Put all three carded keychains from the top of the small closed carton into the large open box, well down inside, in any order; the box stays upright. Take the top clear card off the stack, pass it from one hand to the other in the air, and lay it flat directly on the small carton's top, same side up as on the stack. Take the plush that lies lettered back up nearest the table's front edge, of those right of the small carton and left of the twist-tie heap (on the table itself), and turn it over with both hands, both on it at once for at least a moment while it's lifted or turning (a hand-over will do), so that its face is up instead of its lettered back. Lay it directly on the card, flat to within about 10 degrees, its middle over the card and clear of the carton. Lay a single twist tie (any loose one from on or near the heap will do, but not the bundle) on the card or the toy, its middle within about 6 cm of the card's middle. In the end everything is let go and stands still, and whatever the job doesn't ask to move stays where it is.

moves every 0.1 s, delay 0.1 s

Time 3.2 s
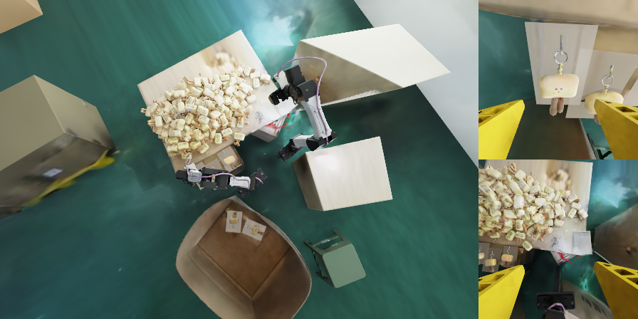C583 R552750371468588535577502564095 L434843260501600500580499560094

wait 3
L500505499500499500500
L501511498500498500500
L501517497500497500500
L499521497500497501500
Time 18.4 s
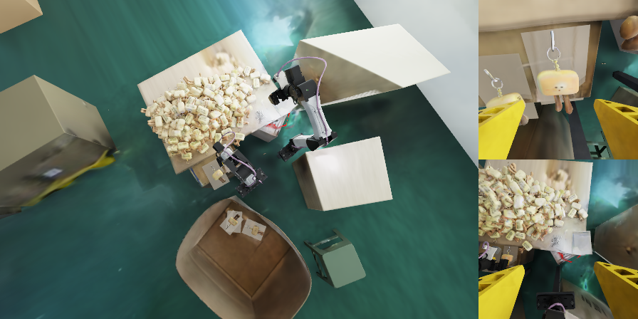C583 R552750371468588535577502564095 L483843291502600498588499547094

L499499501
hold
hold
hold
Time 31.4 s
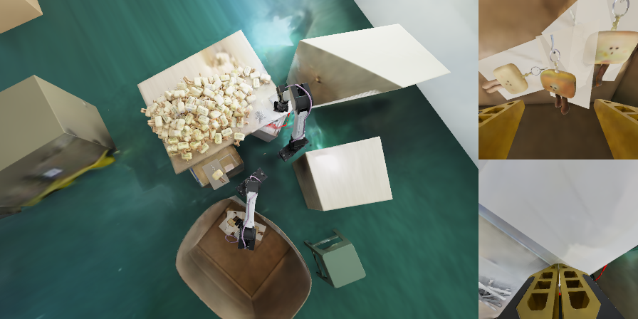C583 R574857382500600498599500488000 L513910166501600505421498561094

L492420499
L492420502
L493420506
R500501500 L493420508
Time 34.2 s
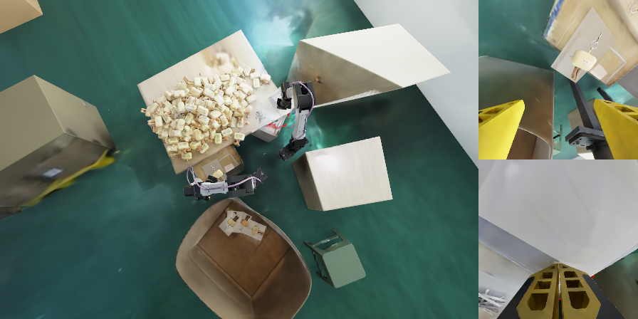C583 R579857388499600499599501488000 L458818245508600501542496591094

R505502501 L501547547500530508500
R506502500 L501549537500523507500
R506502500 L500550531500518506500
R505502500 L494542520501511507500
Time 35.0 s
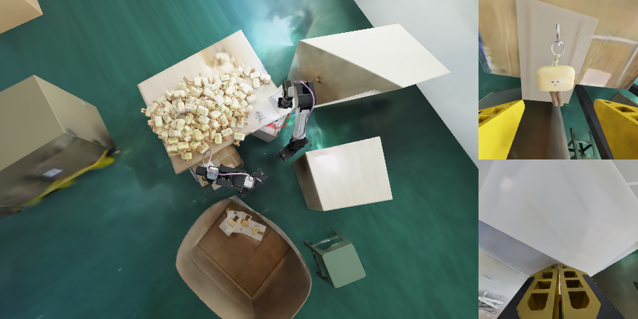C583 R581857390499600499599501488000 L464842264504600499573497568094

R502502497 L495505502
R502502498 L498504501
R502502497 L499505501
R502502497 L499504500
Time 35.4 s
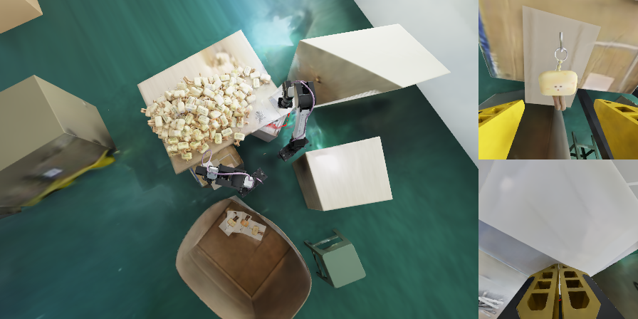C583 R581857390499600499599501488000 L463842264502600500574499567094

R502502497 L499502500
R502502498
R501502498
R501502498
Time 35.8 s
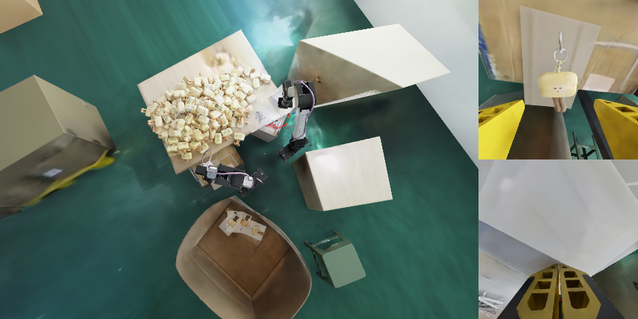C583 R581857390499600499599501488000 L463843265502600500574499567094

R501502498
R501502498
R498501496 L500508499
R496500494 L500515499
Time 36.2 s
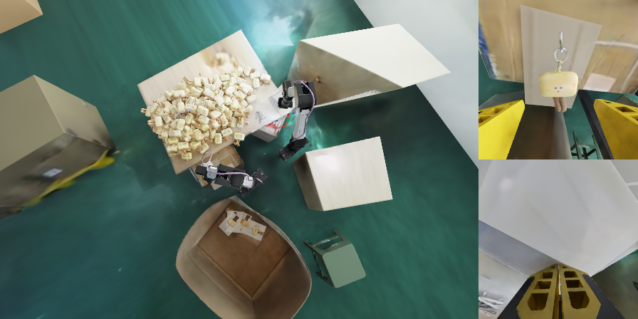C583 R581857390499600499599501488000 L463843264502600499575499567094

R493494491 L501524498500499500500
R490489489 L501529498
R491478489 L499529498501498501500
R490467490 L497527498501498503500
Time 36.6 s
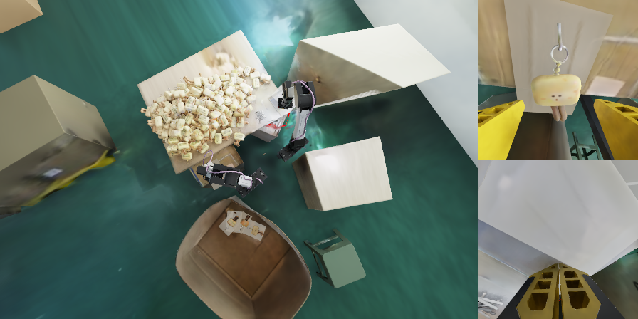C583 R581857388500600499599500488000 L464851264504600498575498566094

R493455497501501502506 L495521499501498503500
R495447505504501504506 L495516500501498503500
R505452511505505508513 L495509500501498503500
R512459513506508512512 L495504500501498502500
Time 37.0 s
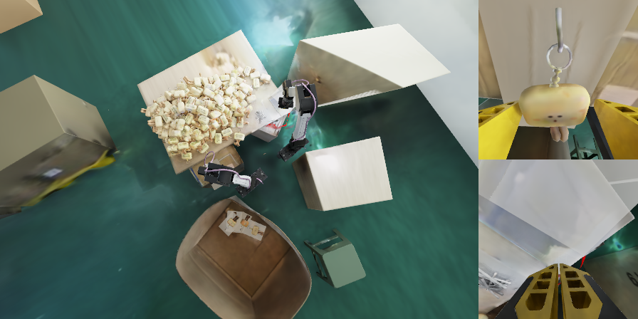C583 R581848387501600498599499487005 L464858264503600499575499566094

R525470520508514519525 L497501499501498501493
R530475526511516524519 L500501499501498500493
R532478533514517528529 L501501498500498500486
R531479539517517529520 L501501499500498500486
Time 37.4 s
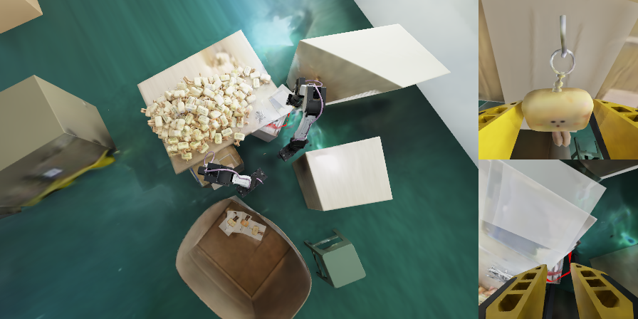C583 R594844389487599502594513468036 L463858264501600499575500566085

R528483539518515529529 L501501498500498500486
R526488538517515529519 L502501498500498499486
R518494533516511526519 L502501498500499499486
R513497532515509522510 L502500499500499499490
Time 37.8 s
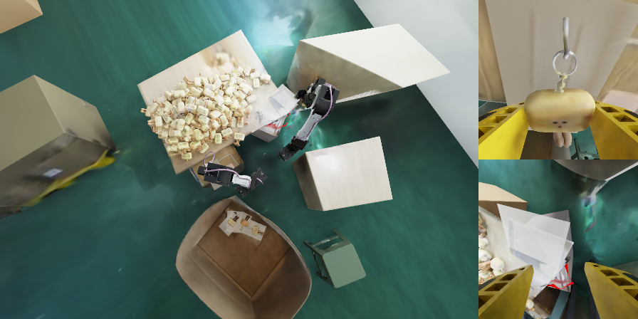C583 R608844397466592518578538450072 L463858264501600499574500567068

R501500526513504516507 L502500499500499499492
R495502522511501511500 L502500499500499499493
R492496519510499507500 L502500500500500499493
R493490518509499505500 L502500500
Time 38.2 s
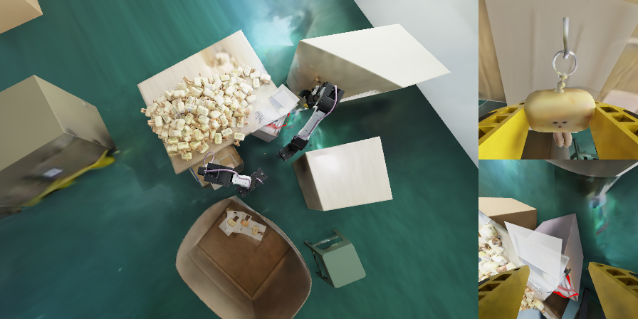C583 R612849400456586526567551446080 L463858264501600499574500567067

R494485518509499504500 L502500500
R494484517508499503500 L502500500
R493484516507499503500 L502500500
R493485515507498503500
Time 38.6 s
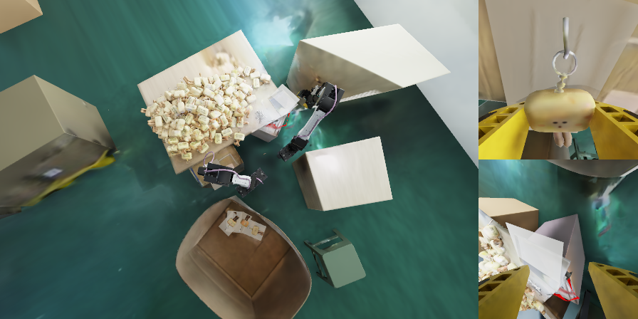C583 R612850401455585528567553447080 L463858264501600499574500568067

R496486513506499503500
R497488511505499502500
R498490507503499500500
R499493504
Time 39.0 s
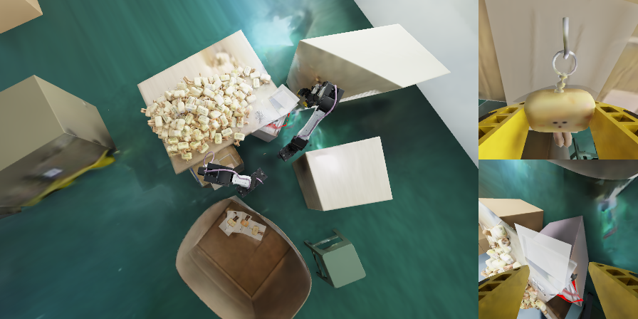C583 R611848403452582531565557450080 L463858264501600499574500568067

R501494503
R502495502
R502498500
hold
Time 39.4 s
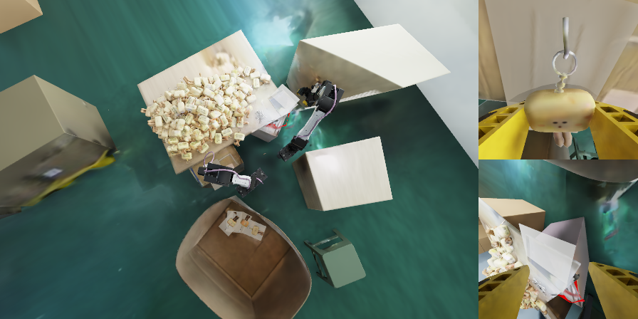C583 R611846405453582532566557451080 L463858264502600499574500568067

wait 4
L501496497
L502491494
L502480490
L501469488
L493454489500497502490
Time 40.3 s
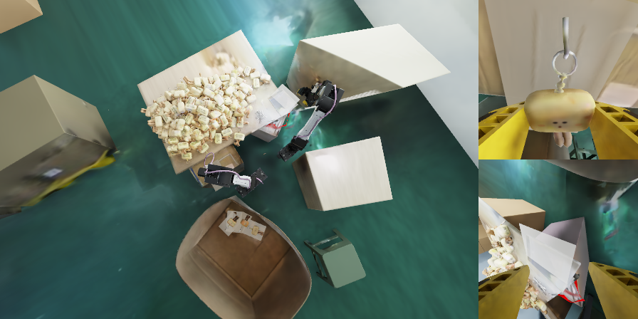C583 R611846405453582532566557451080 L465856262504600499573498568067

L486445491500495503490
L478435493500490503490
L471429495500486502490
L469425496500480501490
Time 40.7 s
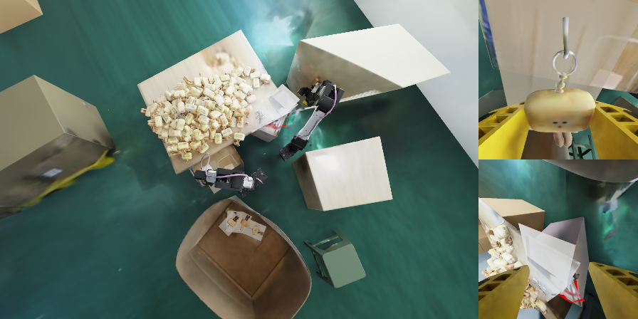C583 R611846404453582532566557451080 L462843259502600500570499571067

L470424496500475499490
L477430487500470498490
L483435478500468498490
L493445461500466498490
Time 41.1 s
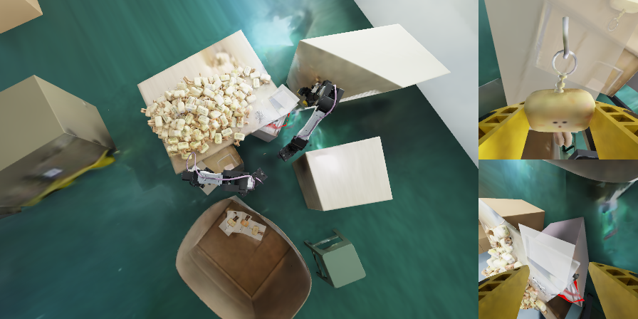C583 R611846404453582532566557451080 L448819257500600500551500586067

L497451451500466499490
L501460438499467500490
L503464430499468502490
L506469427499469503490
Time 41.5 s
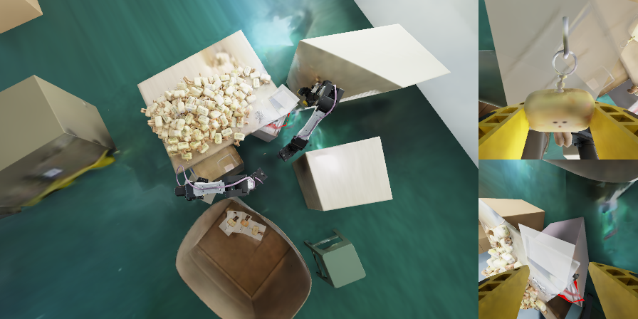C583 R611846404453582532566557451080 L447807240504600501517498599067

L508473426498470503490
L515479430498472503490
L521485433498473502490
L532492437498474501490
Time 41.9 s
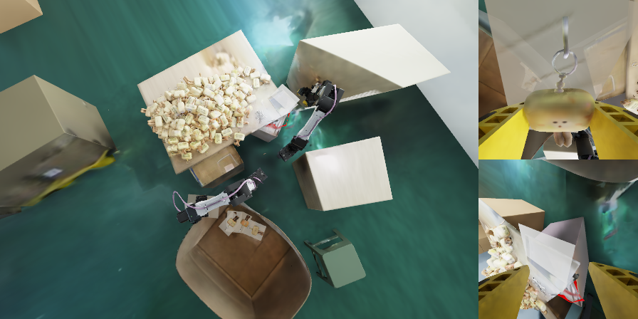C583 R611846404453582532566557451080 L452801215503600502483499598067

L538494438498474502490
L544497440497475502490
L547499441497476502490
L546508445497479502490
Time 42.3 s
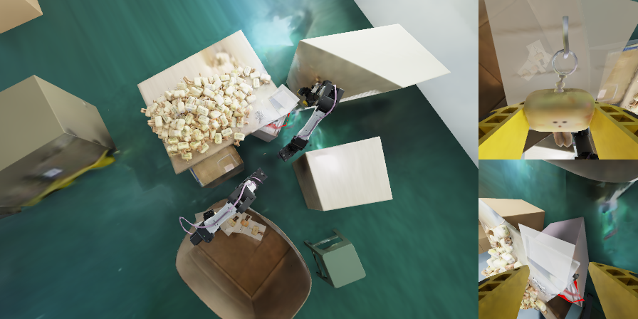C583 R611846404453582532566557451080 L468801196503600504452498588067

L543516448496481502490
R500502501504500505500 L538530453496484502490
R501504501507501509500 L534540457495486502490
R501507502512500516506 L529553461495489502490
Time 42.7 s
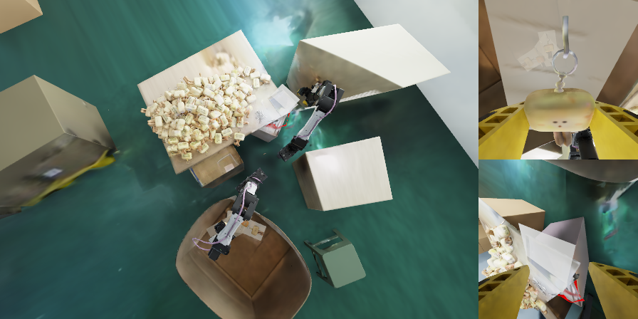C583 R611846405452581533566558451080 L485808182503600506432497573067

R501512501515500521506 L525560462493491502490
R499519499518500527507 L519567464492493502490
R496519501522499531500 L516569464490494503490
R495514503524499531506 L511571465489496503490
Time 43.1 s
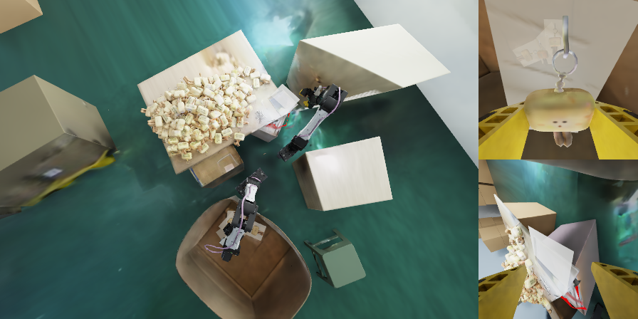C583 R613848405442570542555572457088 L495826177503599511424496565067

R496509504524499529500 L508572466489497503490
R495503503522499525500 L504574468489499503490
R494501502519499523500 L501575470489500502490
R493500498513499517500 L500576473489500502490
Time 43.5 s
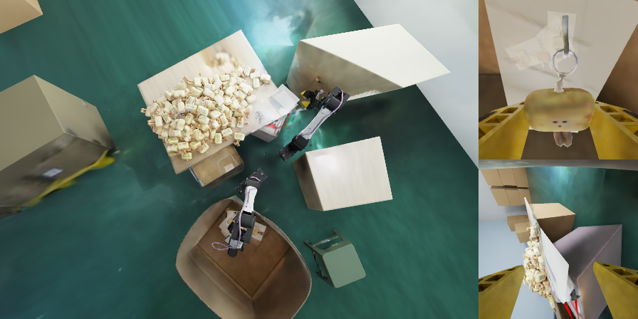C583 R615853408427541555532591475093 L500855174503599511421495561067

R491500495508499513500 L500576473489501502490
R488501493504500510500 L500574469488501502490
R486503494502500508500 L499572465487501503490
R481506495501500507500 L498567465487501503490
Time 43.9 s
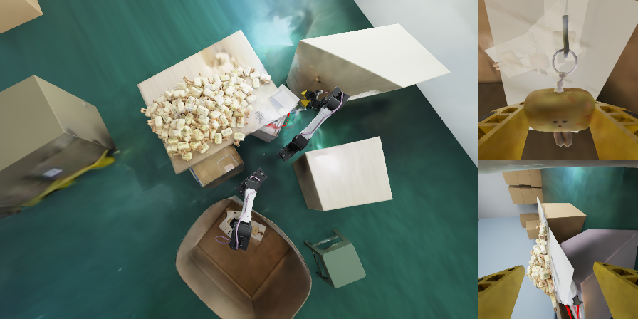C583 R615852409424530558525595483093 L502882175503599512421495561067

R477507495499501507500 L498562469488501502490
R475505497499500506500 L498553473490500502490
R477502501500500505500 L498547475491500501490
R483498505502501503500 L498537477492500501490
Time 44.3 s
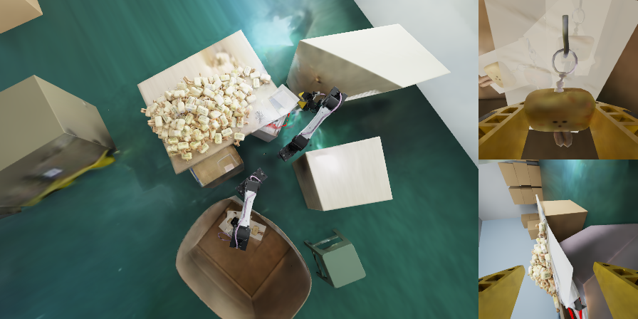C583 R609854407423529557522596480093 L503903172502600508421496561067

R487496505503501503500 L498530480493500501490
R493494504503501502500 L498521483493501501490
R497494504504500502500 L499517485494501501490
R498494501503500502500 L499510485494500501490
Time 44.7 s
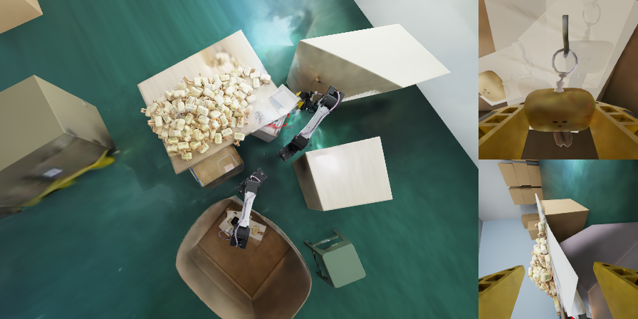C583 R605855408423529557521596480093 L502914171501600506421497561067

R497495499502500503500 L499505485495500500490
R496495499502500503493 L498501485495500500528
R496495498502499503493 L498501485495500500528
R496496498502499502486 L499500486495500500519
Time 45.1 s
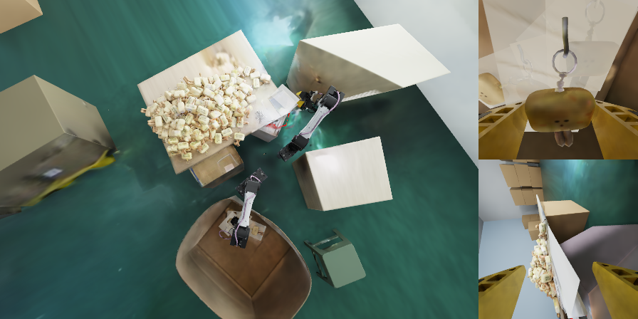C583 R606855409424528558521596481089 L502915170501600506421497561084

R497497499502499502486 L499501489495500500500
R498498499501499501486 L500501491496500500500
R498499499501500500486 L500501493
R499500499500500500486 L501500496
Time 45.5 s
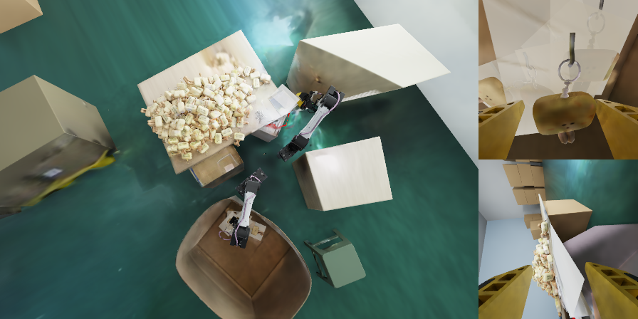C583 R605854408423526558519597482068 L502916168500600503421499561094

R500500500500500500486 L501500497
R501500501500500500486
R501500501500500500486
R501500501500500500486
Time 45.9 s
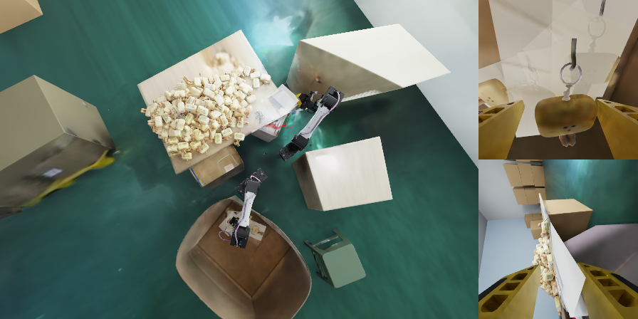C583 R605853408423526558519597483047 L502916167500600501421499561094

R501500501500500500486
R501500501500500500486
R501501501500500500486
R500501500499500500486
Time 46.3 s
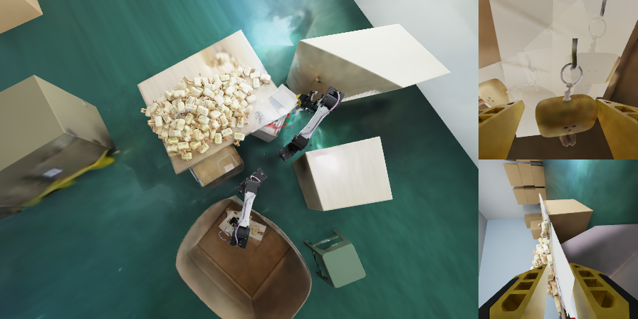C583 R605853408423526558519597483025 L502916167500600501421499561094

R500501499499500500487
R499501499499500500490
R500501499500500500492
R500501500500500499495
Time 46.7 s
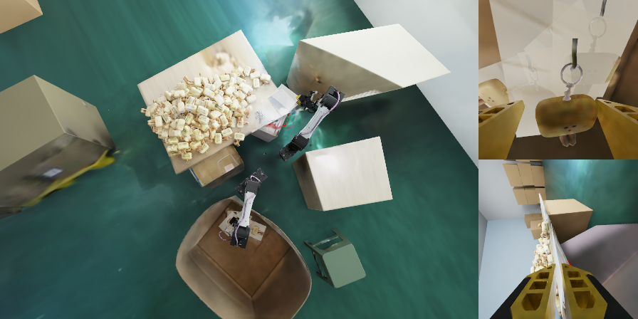C583 R605853408423525558518597483005 L502916167500600501421499561094

R501503500
R502508499498501496500
R502510499497501496500
R502509499497501496500
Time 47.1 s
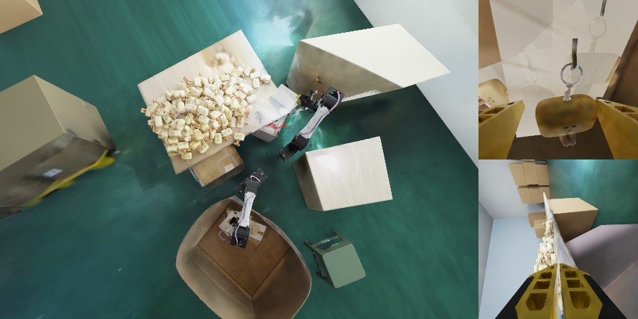C583 R604851408421521558515598485002 L502916167500600501421499561094

R500504498497501496500 L500494501
R500500498498501496500 L500488501
R498493497498501496500 L500478501
R497487497499501497500 L499467498
R496485497 L497461488
R496485498 L495461480495500501500
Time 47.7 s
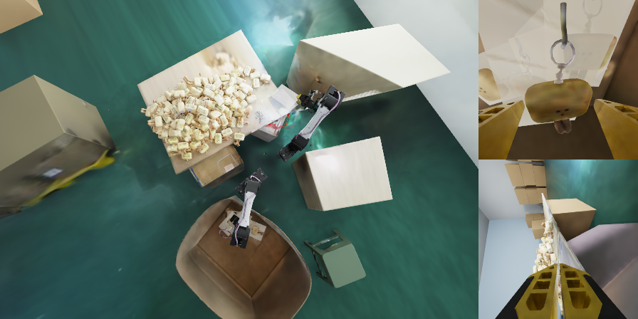C583 R604849408423525558519597483002 L503913172501600506421497561094

R496490498 L495472481496500501500
R497492499 L497482489
R497494499 L498489495
R497494499 L498489495
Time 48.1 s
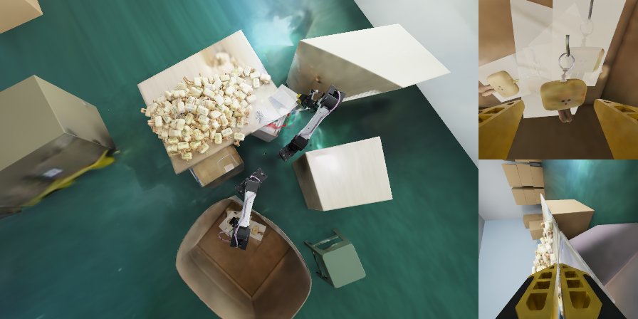C583 R604847407424528559521596482002 L502907169501600503421499561094

R497494499 L498489494
R497494499 L498490494
R497494499 L498490493
R498495500 L497492492
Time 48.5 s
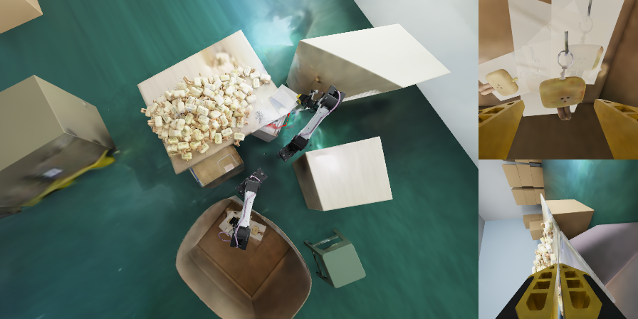C583 R604847407424528559521596482001 L502906169501600504421498561094

R498495500 L498495494
R498495500 L499498499
R498495500
R498495500
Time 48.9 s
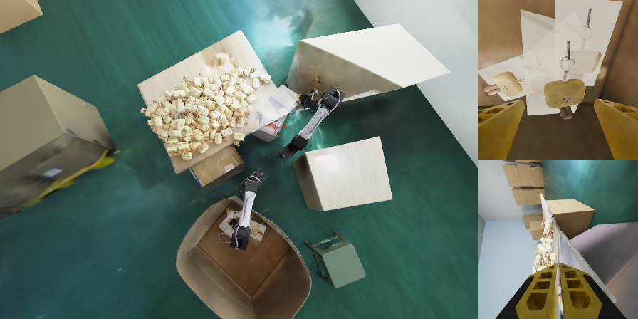C583 R603847407424528559521596482002 L502904167501600502421499561094

R499496501
R500496501
R500497501
R501498501
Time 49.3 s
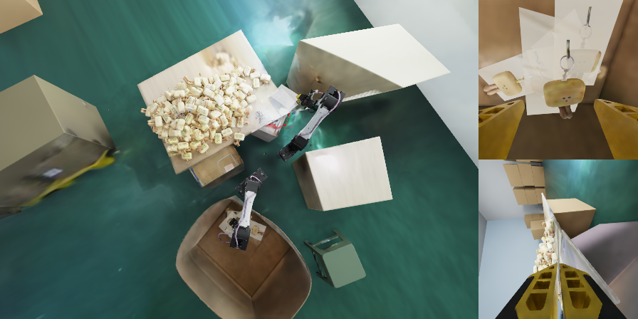C583 R603846407423526558519596482002 L502904167501600502421499561094

R501498501
hold
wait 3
L499489500
L499477501
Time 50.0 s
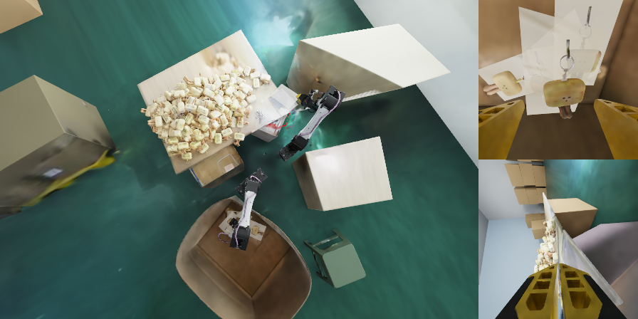C583 R603846407423525558519597483002 L502904168501600502421499561094

L497458501
L495445498
L494431499
L493424503
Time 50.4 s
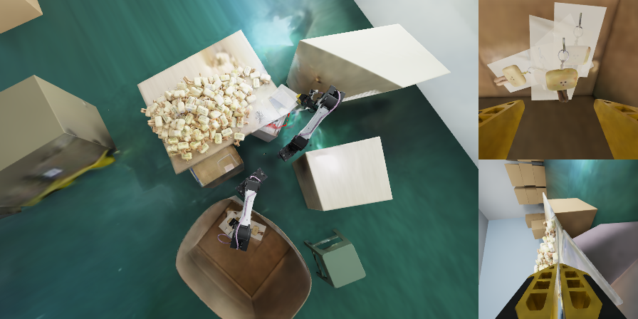C583 R603845407423525558519597483002 L502891168501600502421499561094

L492421509
L492421511
L493422515503499500500
L494422518504499499500
